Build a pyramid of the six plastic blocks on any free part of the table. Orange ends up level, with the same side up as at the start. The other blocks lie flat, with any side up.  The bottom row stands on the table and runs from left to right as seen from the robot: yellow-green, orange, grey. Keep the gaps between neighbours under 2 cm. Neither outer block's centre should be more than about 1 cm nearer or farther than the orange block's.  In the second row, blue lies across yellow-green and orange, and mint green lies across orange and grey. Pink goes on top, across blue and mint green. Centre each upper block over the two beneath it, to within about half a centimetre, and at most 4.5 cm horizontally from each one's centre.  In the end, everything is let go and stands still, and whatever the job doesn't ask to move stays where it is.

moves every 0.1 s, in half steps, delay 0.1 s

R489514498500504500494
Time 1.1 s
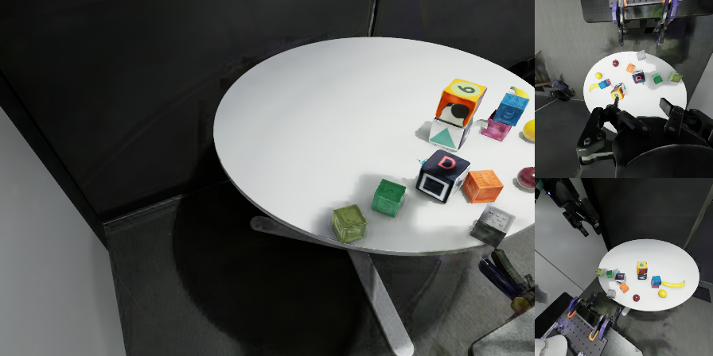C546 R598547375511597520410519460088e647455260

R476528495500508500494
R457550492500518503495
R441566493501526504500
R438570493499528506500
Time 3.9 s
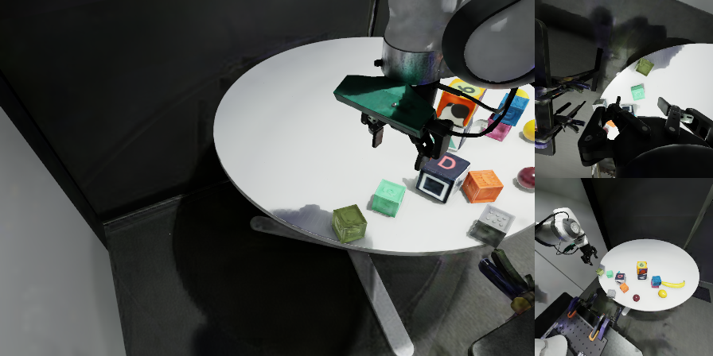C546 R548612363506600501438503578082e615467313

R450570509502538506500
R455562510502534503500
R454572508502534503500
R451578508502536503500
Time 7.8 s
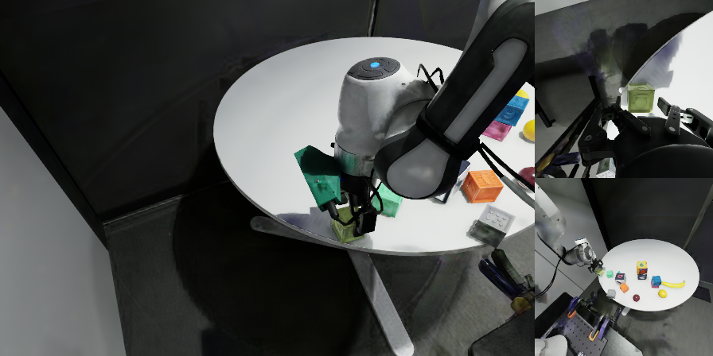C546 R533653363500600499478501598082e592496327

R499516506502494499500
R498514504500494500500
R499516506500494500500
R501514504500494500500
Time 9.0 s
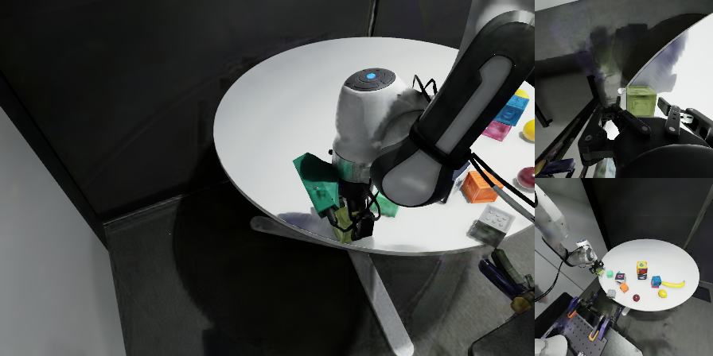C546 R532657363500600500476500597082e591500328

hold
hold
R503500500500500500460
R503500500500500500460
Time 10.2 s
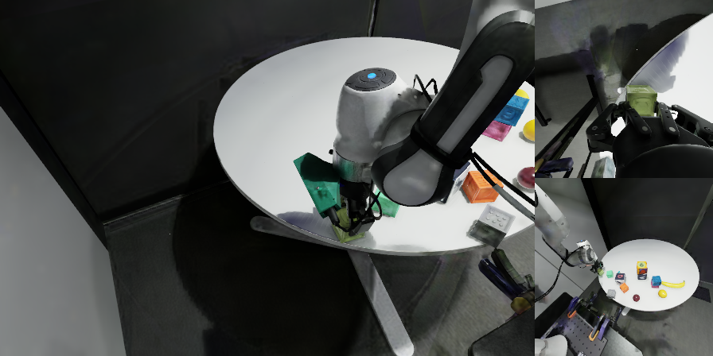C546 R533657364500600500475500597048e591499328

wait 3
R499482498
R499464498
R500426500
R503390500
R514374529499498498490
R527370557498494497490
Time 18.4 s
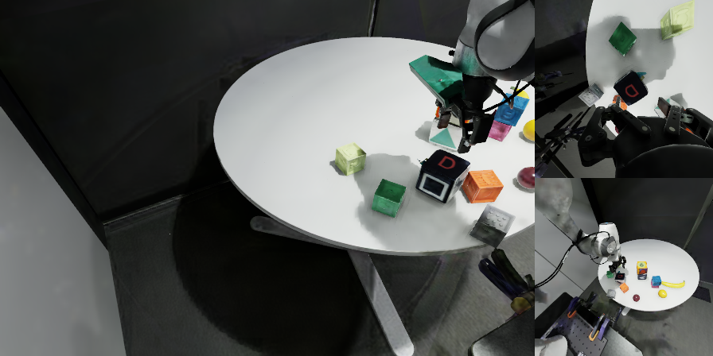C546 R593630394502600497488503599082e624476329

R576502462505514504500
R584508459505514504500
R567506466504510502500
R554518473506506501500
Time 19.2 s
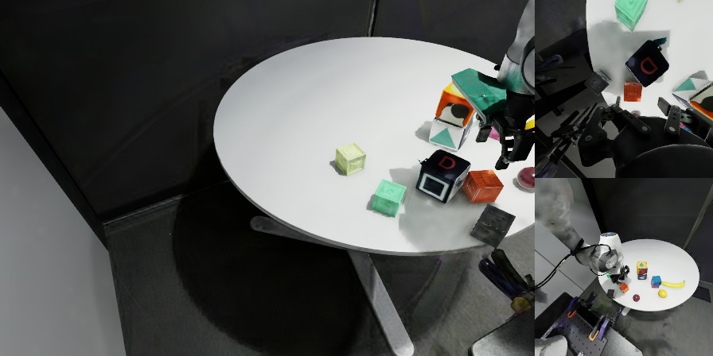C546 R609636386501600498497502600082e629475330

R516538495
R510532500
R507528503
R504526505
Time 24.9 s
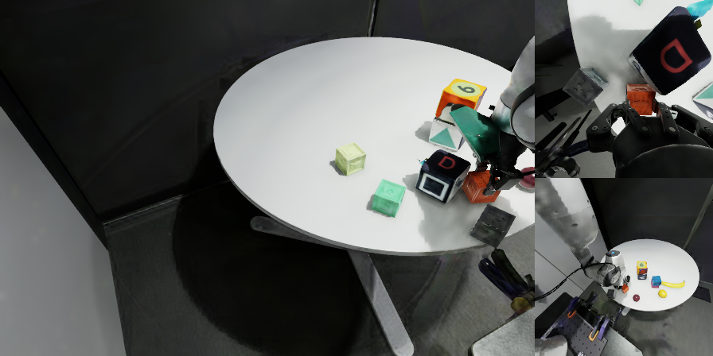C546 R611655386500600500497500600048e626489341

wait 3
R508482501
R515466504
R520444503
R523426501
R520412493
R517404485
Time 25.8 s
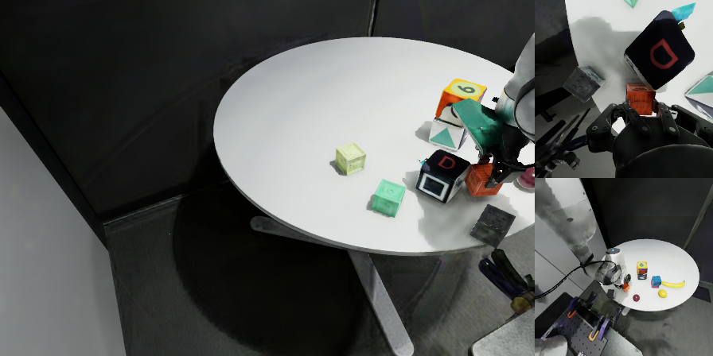C546 R613649388500600502498498600048e627485338

R510400483494496499490
R504402482494496499490
R483396493496492501490
R464390504496488501490
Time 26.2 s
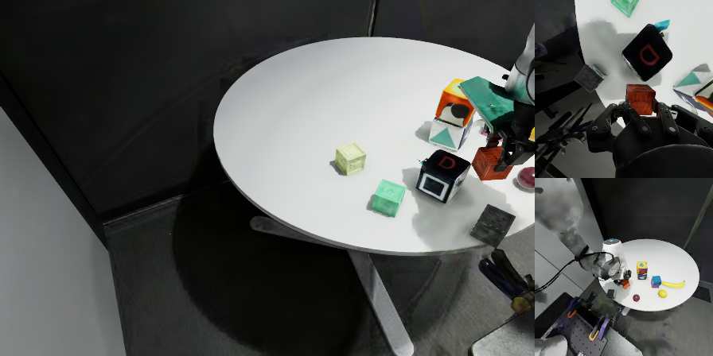C546 R612637389501600502497498600048e629476331

R446404514496486501490
R436420524496484501490
R432438532494484499490
R450462524494488499490
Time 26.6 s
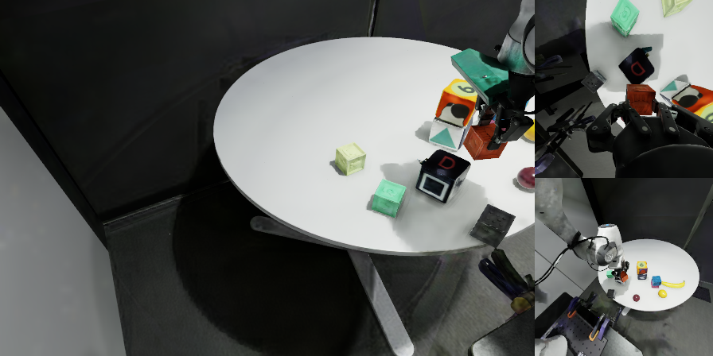C546 R603625393500600502491498600048e629471325

R449476529494488499490
R443484534496486498490
R433486544496484498490
R446494534496486498490
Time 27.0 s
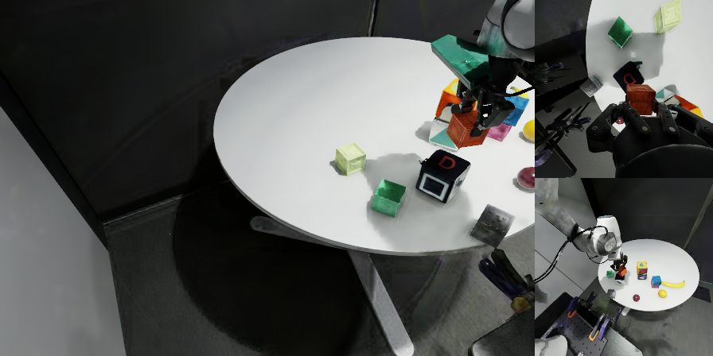C546 R594620398500600502485498599048e627471324

R442504539494486499490
R440512543494484499490
R431516552496482498490
R446514541496486498490
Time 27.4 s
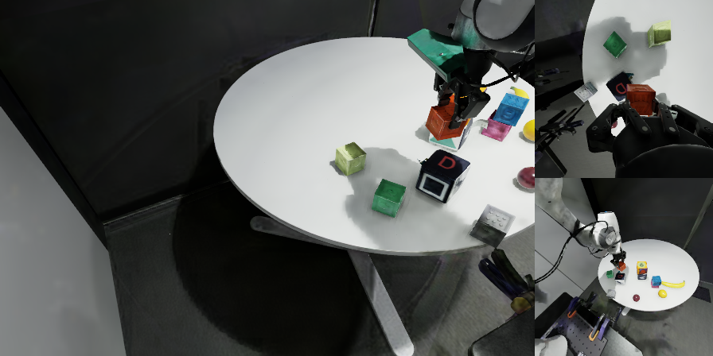C546 R584620403499600502479498598048e624474327

R444522543495486496490
R441526545495484496490
R433530554495482496490
R448526545498484497490
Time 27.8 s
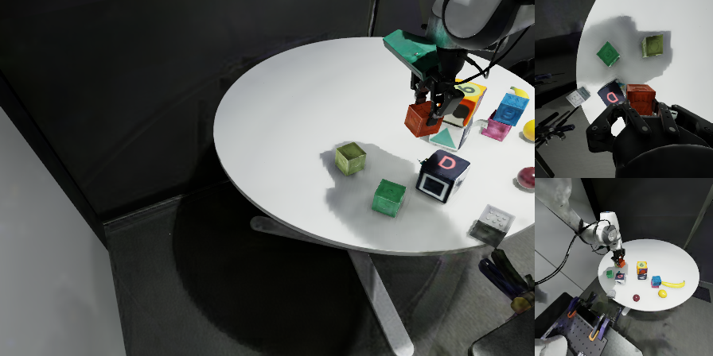C546 R575622409499600501473499596048e620479331

R450536546498484497490
R451544548496484495490
R444552553496484495490
R457542543498486494490
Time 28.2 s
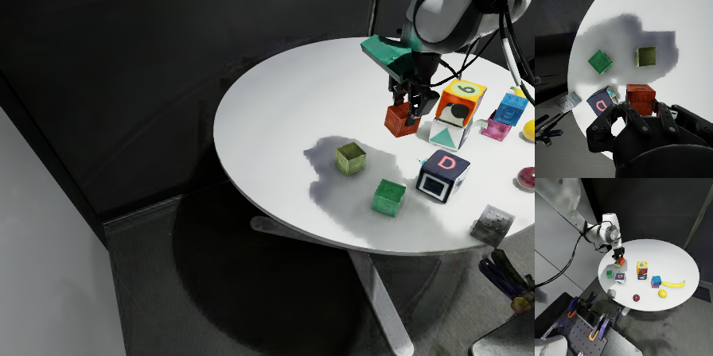C546 R566626414498600500468499595048e615486336

R463558541498486494490
R470570537498486494490
R469582539498486494490
R479590532499488496490
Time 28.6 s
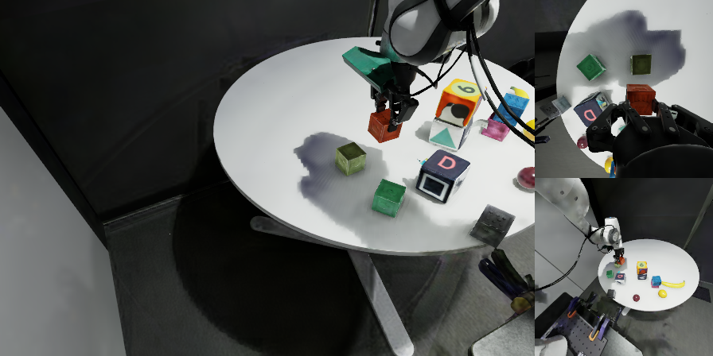C546 R559634417498600500463499593048e611496340

R487588527499490496490
R496578522501492494490
R501564522502494496490
R501550522504494495490
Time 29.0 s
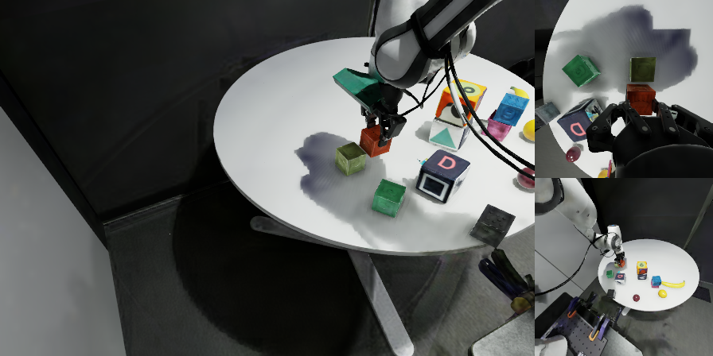C546 R557646418499600498461501592048e608505344

R502532520505494496490
R502526520505494496490
R504522519505494496490
R506522518504496495490
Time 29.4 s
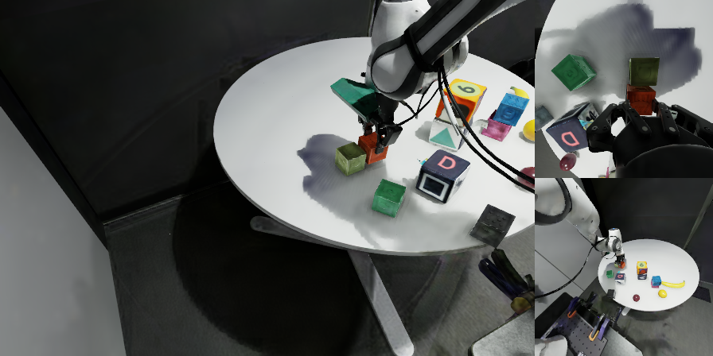C546 R556650418499600498461501592048e607509345

R507524517504496495490
R506526515502496496490
R506528515503496498490
R506522515503496498490
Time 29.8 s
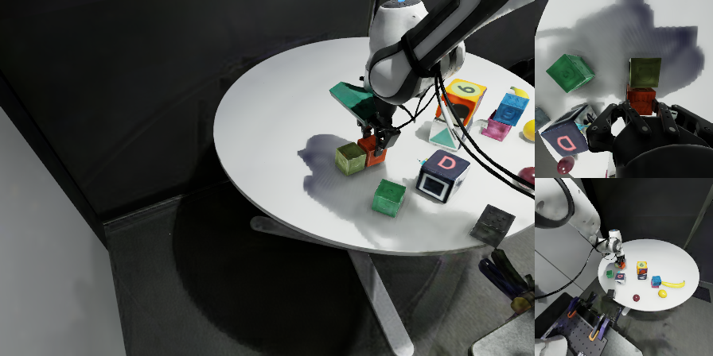C546 R556653418499600498461501592048e607511345

R508516514503496498490
R509510516503496498490
R509506516503496498490
R509504516503496498490
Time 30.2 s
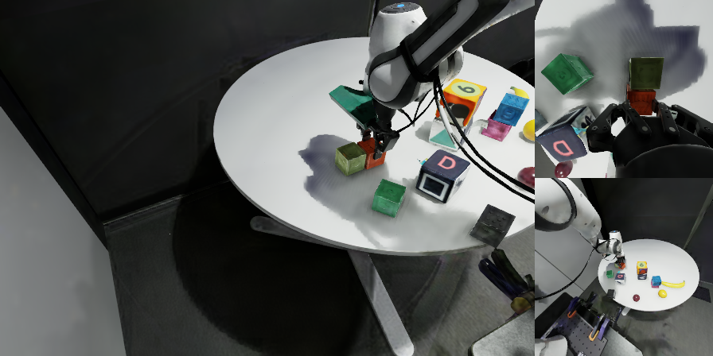C546 R555654418499600498461501592048e607512346

R508506514502496496490
R508506511502496496490
R506506508
R505504504
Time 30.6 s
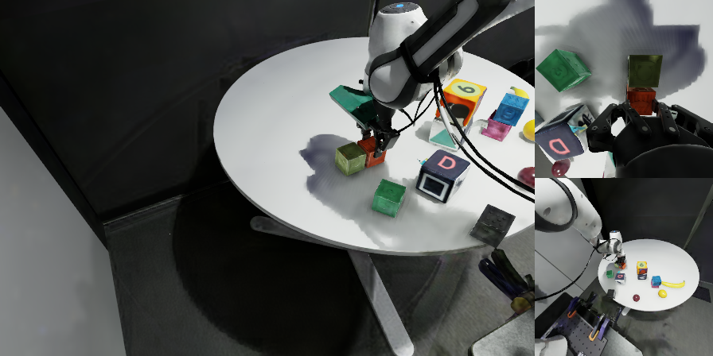C546 R556655420500600500459500591048e607513346

R504502502
R504502502
R504502502
R503502500
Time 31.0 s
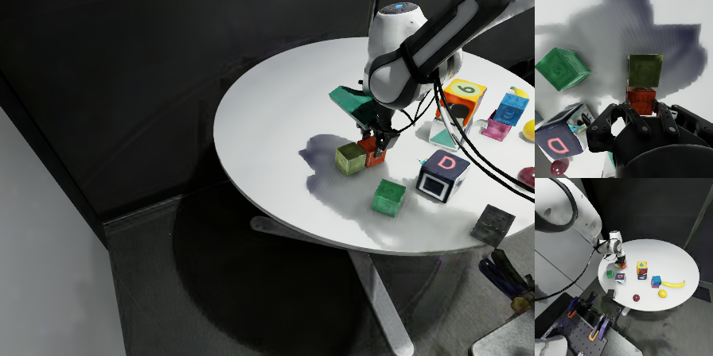C546 R556655420500600500459500591048e606513346

hold
hold
hold
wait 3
R503502500500500500534
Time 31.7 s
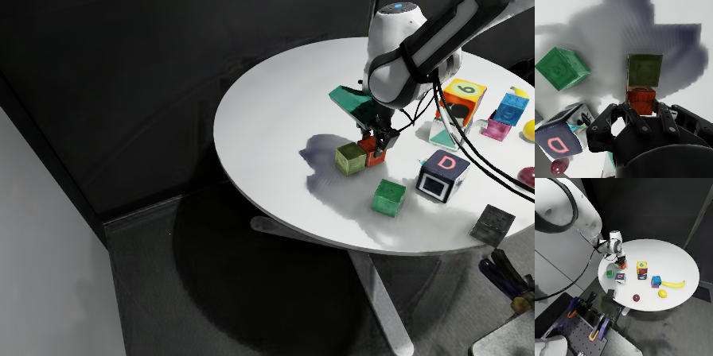C546 R556655420500600500459501591048e607514346

R503502500500500500534
R503502500500500500534
R499500498500502500527
R492494499501500502518
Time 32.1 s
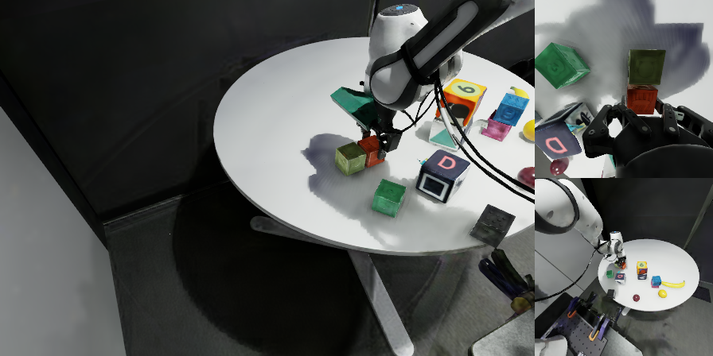C546 R558656421501600499459501591072e607514346

R488490497501500502510
R488488497
R490490493
R493492493
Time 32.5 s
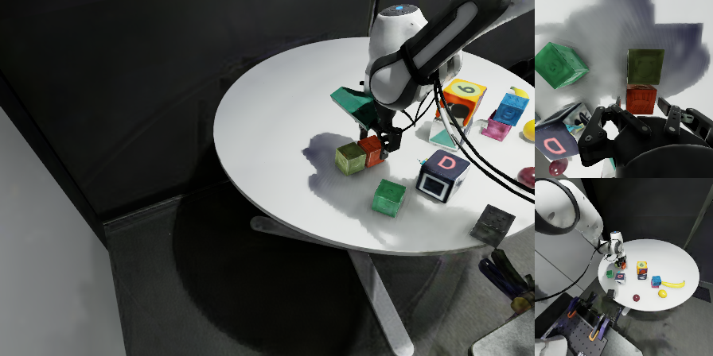C546 R557656421501600500459501591082e607514346

R496492495
R500492497
R503494498
R505496496
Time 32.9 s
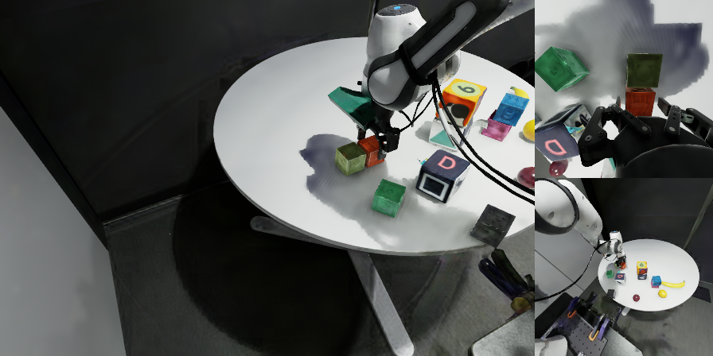C546 R556655421500600500459500591082e606514346

R505498494
R505478494
R505458496
R514420485500498500500
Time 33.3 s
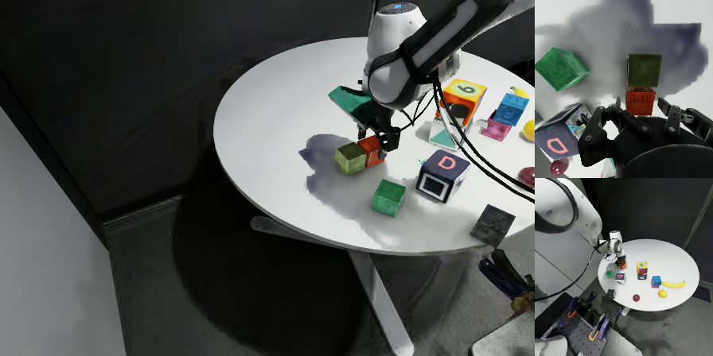C546 R556654421500600500459500591082e607511345

R524390472500494500500
R550384436497488500500
R574388407497484500500
R584414395496480501500
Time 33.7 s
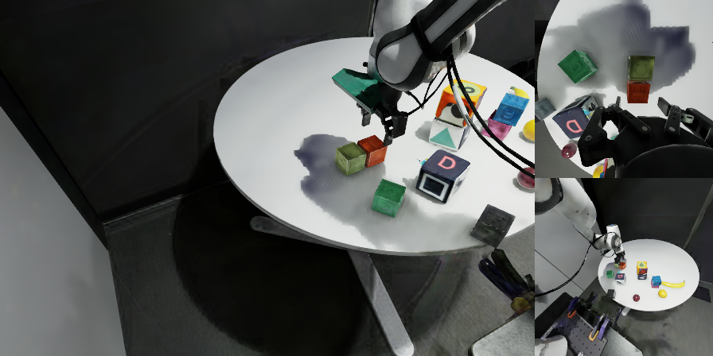C546 R559639417501600501457499590082e610499341

R583438393496478501500
R577454398497478502500
R557470425498482501500
R553476430500482503500
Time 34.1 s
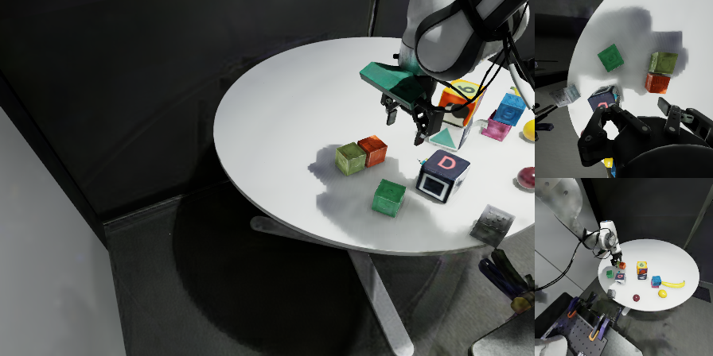C546 R570632403501600500451501587082e616485334

R551478431501480502500
R556478427501478502500
R548478443501480502500
R549480442501480502500
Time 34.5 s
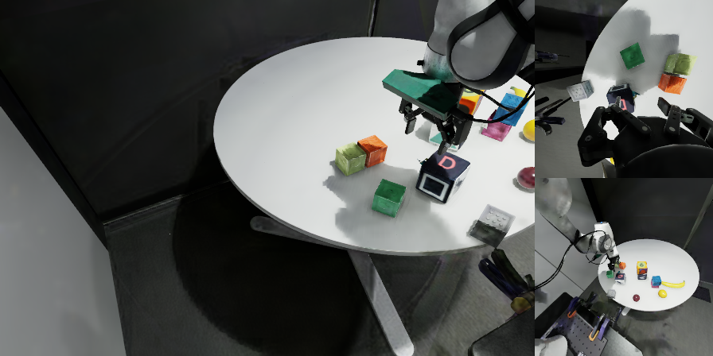C546 R578630392501600499445501583082e619478329

R551480441501480502500
R557484432501478502500
R547486446501482502500
R549488445501482502500
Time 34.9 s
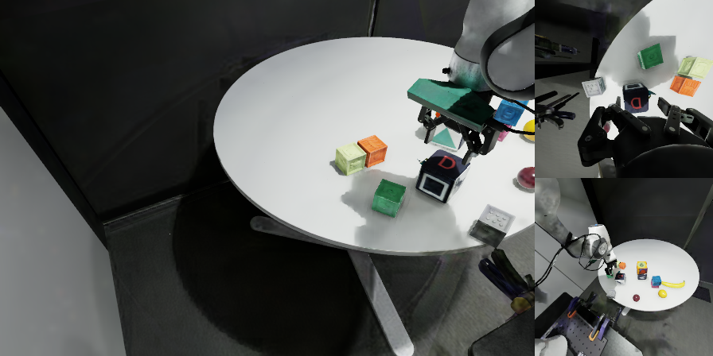C546 R585629382501600499440501580082e623473325

R551490444501480502500
R556492437501478502500
R545492453501482502500
R546498452501482502500
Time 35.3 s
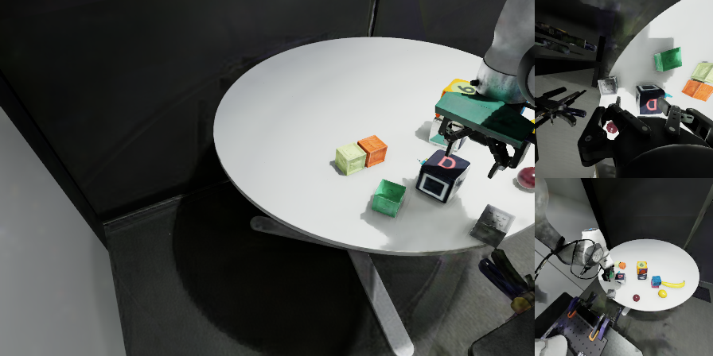C546 R593629372501600499435502576082e625469321

R548504450504482502500
R555512443504482502500
R547510456503486500500
R539524469503486500500
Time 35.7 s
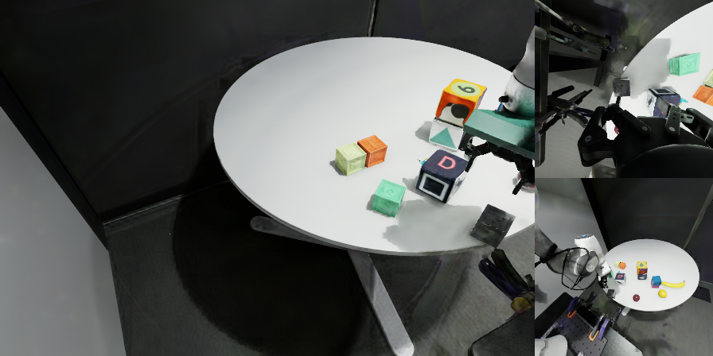C546 R600632362500600499431501572082e627468320

R527532483503488500500
R520542490503488500500
R515548494502488499500
R512548499500488500500
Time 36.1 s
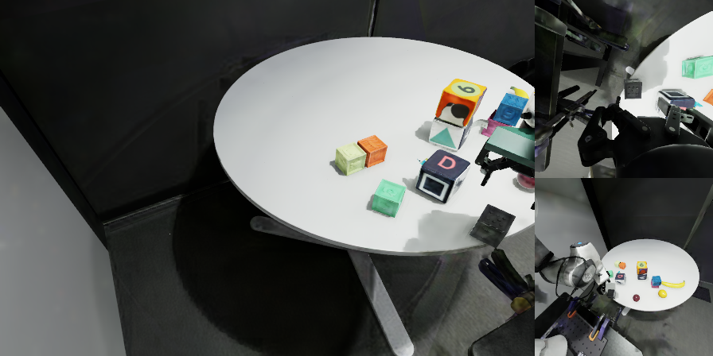C546 R604635357500600500429501570082e626469321

R506546508500490500500
R503542515500492500500
R502538520503492500500
R498536524503492500500
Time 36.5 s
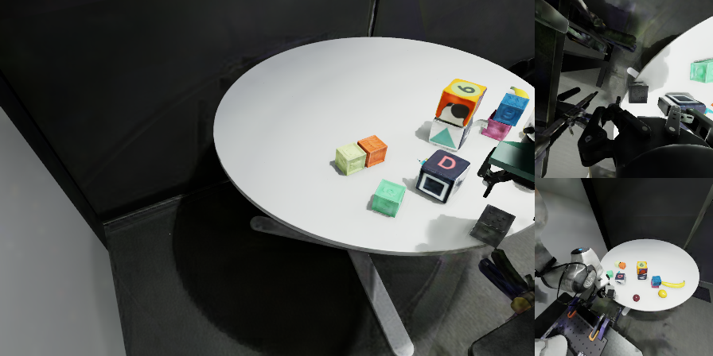C546 R605639355500600499429501570082e624472324

R497536527502492499500
R497538527502492499500
R497534527502492499500
R499528526502492499500
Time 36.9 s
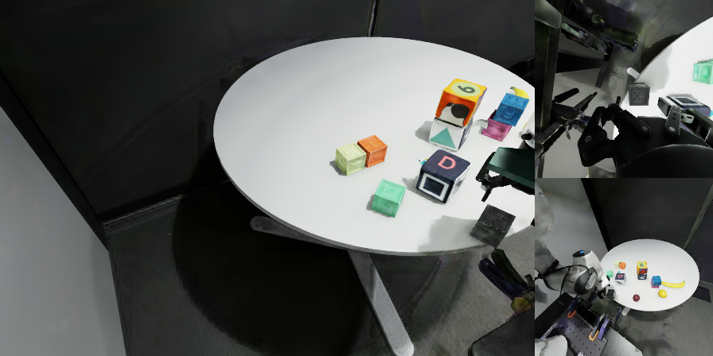C546 R605642355500600499428501570082e622474326

R499524526502492499500
R499518526502492499500
R497516527502492499500
R499516526502492499500
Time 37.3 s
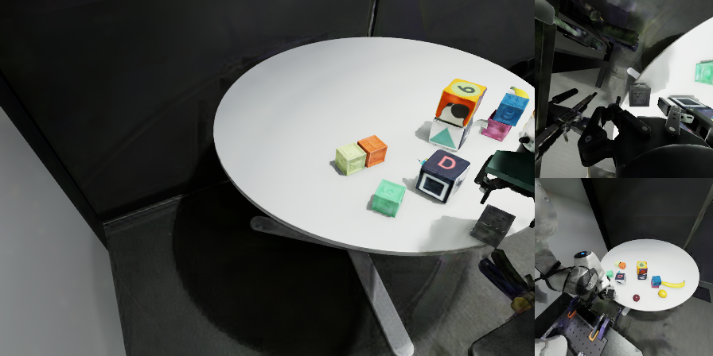C546 R605643355500600499428501569082e621475328

R499516523502494499500
R501512514
R500508507
hold
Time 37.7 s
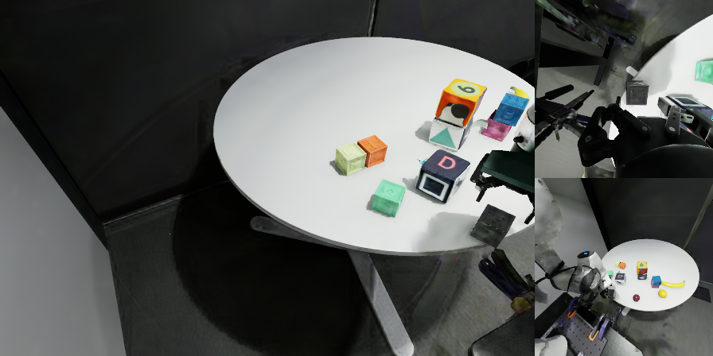C546 R605645358501600499426501567082e621477329

hold
R499496498
R499496498
R500496497
R500496497
R500496497
R500496497
R500496497
R500496497
R502514496
R502530496
R502538496
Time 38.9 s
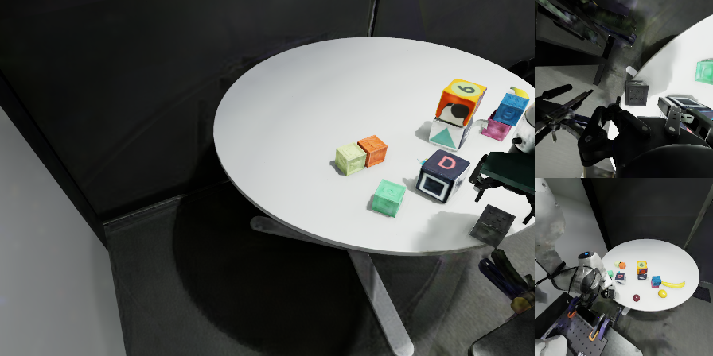C546 R605646358500600500426500567082e620478330

R502546496
R500546500
R498544504
R497540507
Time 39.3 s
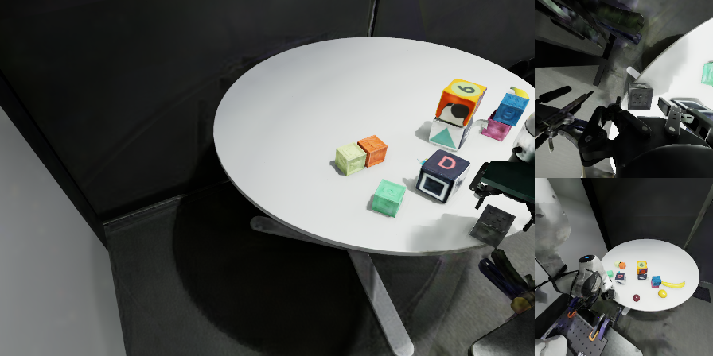C546 R606650357500600500425500566082e618482333

R497538510
R497530510
R497530510
R499530508
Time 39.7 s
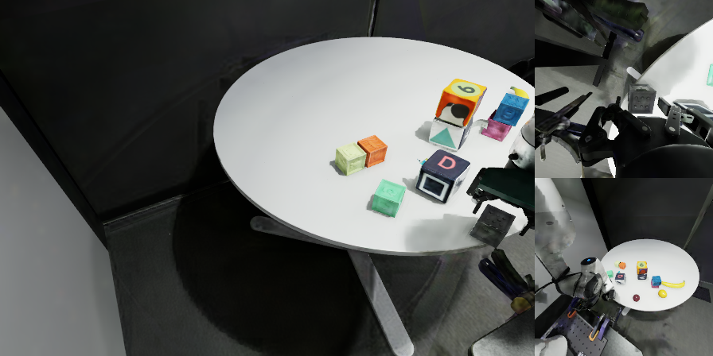C546 R606653357500600499425500566082e616485335

R497528507
R497524507
R497520507
R497516507
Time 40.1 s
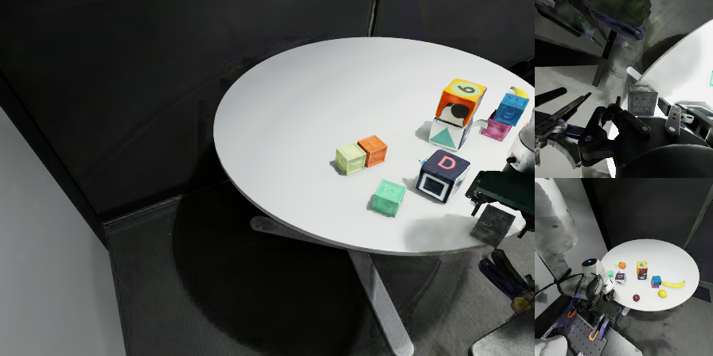C546 R606655357500600499425500566082e616487336

R497514507
R497512507
R498510504
R498506501
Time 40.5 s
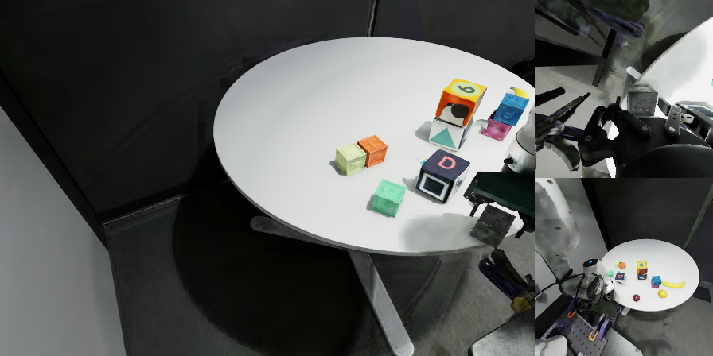C546 R605656358500600500426501567082e615488337

hold
hold
hold
hold
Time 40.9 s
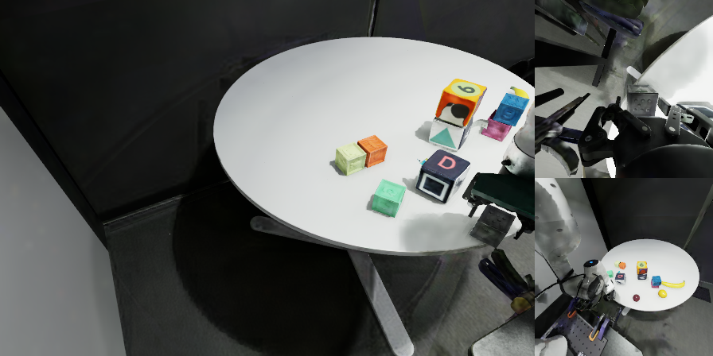C546 R605657358501600500426501567082e614489337

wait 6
R499498498500500500460
R499498498500500500460
R500498500500500500460
R500498500500500500460
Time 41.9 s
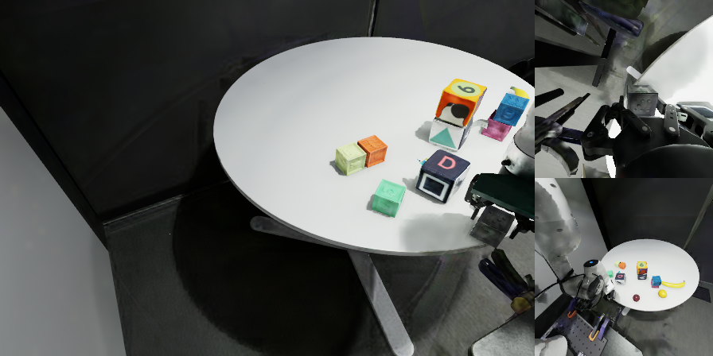C546 R605657358501600500426501567062e614489337

R500498500500500500460
R500498500500500500460
R502498499500498500460
R502498499500498500460
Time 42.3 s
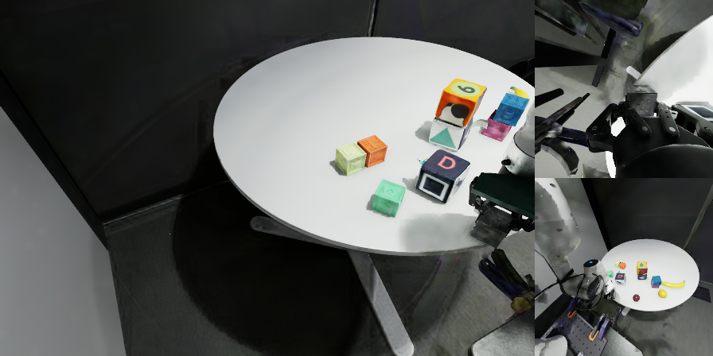C546 R605657358500600500426500567048e614489337

R502498499500498500460
hold
hold
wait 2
R502480499
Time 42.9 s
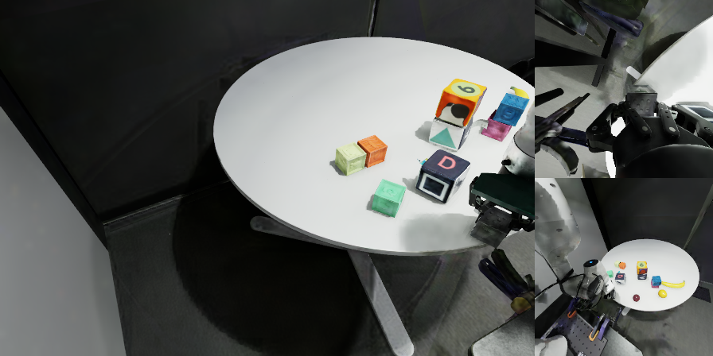C546 R605657358500600500426500567048e615488336

R502460499
R498422504500504500490
R497388510500506500490
R488366531499510498490
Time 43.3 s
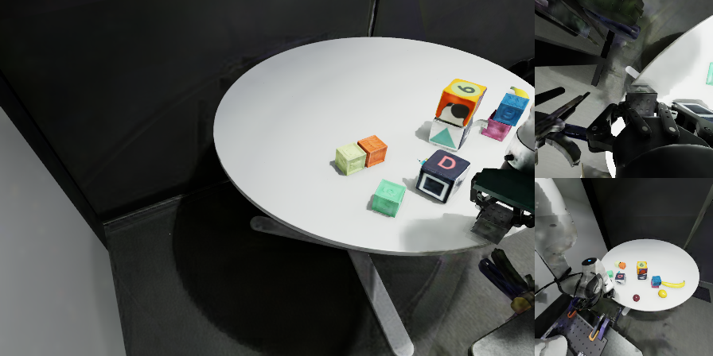C546 R604651359500600501425499567048e618482332

R482354550497514500490
R471364575499518498490
R466380593499520498490
R464414597499520498490
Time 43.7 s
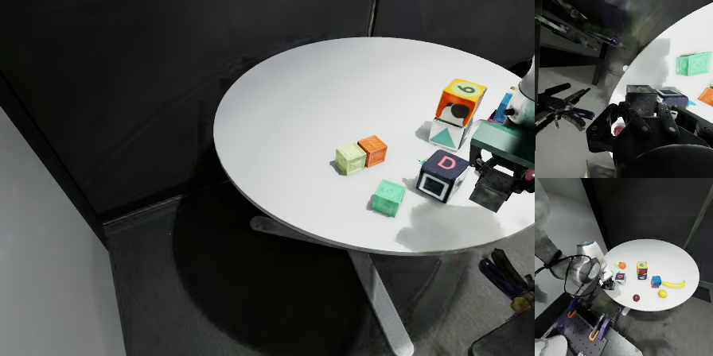C546 R600631368500600501430499572048e626470322

R460442595497518500490
R460466591496518498490
R471486565494514499490
R468496568494514499490
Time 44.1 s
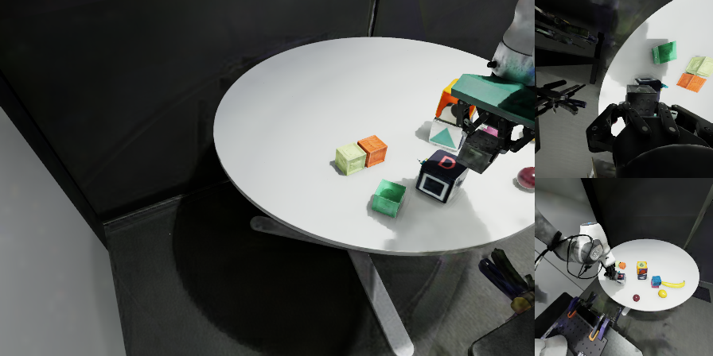C546 R594621381500600502435498576048e628466318

R462504574494516499490
R454508587494520499490
R461512573494518499490
R458520575494518499490
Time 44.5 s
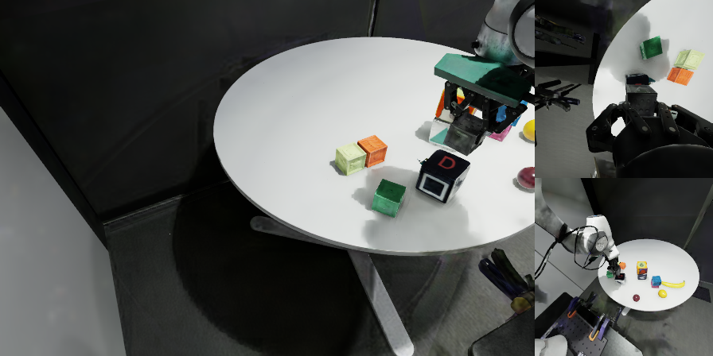C546 R590619391500600502439498579048e627468320

R456524579494518499490
R450526591496520498490
R459526574496518498490
R459534576496518498490
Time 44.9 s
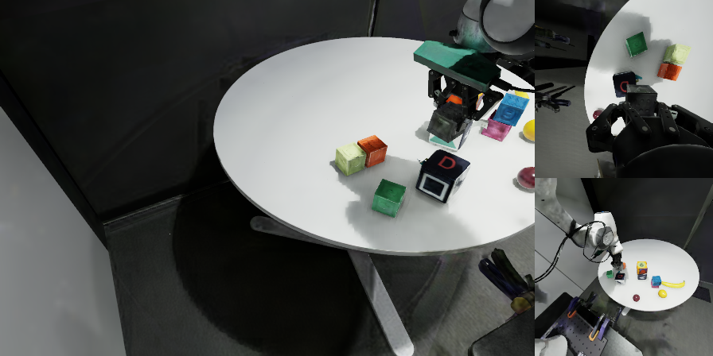C546 R585619400499600501443498582048e625473325

R461542580496518498490
R458546592496520498490
R468542575496516498490
R466554576498516497490
